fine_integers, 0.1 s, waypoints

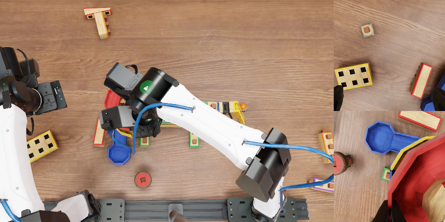R 216 107 184, -8 21 -97, 97 24 -3, 3. L 274 345 221, 29 9 -95, 30 -95 1, 85. Camera 26 42 910, 31 -2 -95, -1 -100 2
21574,10686,18417,-18150,-23141,-1750,290,27359,34515,22055,-30289,-4699,-4778,8473

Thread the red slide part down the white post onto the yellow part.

21681,10938,18528,-18173,-23073,-1862,2472,27340,34553,22077,-30275,-4662,-4861,8526
